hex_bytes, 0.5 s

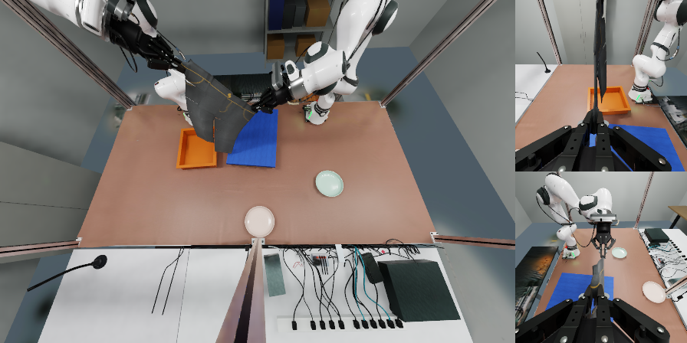R -269 337 509, 75 66 1, 2 0 -100, 11. L -21 510 496, -85 53 2, 2 0 100, 12. Camera 1051, -2 94 34, 100 2 0

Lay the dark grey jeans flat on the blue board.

800800800800800800FF77F97FE7FF800800800FFE
